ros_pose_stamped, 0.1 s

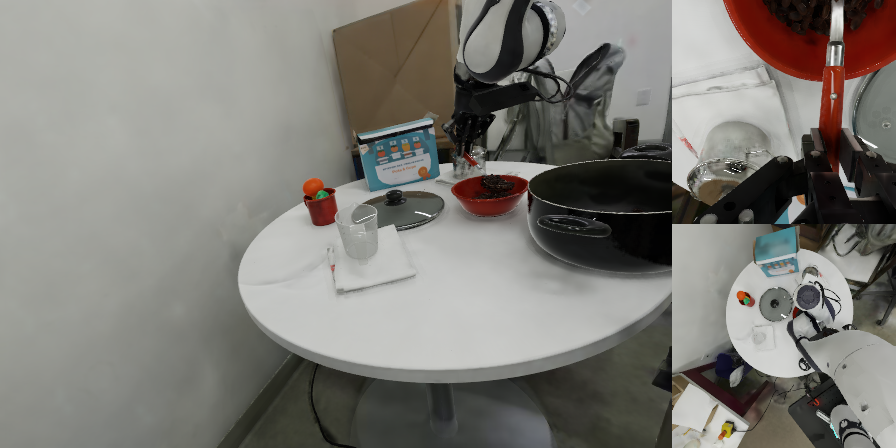R 668 -244 125, 31 -13 -94, 38 93 0, 17. Camera 189 462 345, 78 -49 -39, -59 -78 -22
pose: {position: {x: 0.6677, y: -0.2435, z: 0.1248}, orientation: {x: 0.189, y: 0.967, z: -0.032, w: 0.166}}
gripper: {position: 0.0165}

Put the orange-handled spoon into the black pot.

pose: {position: {x: 0.6671, y: -0.2432, z: 0.1239}, orientation: {x: 0.189, y: 0.967, z: -0.032, w: 0.166}}
gripper: {position: 0.0000}
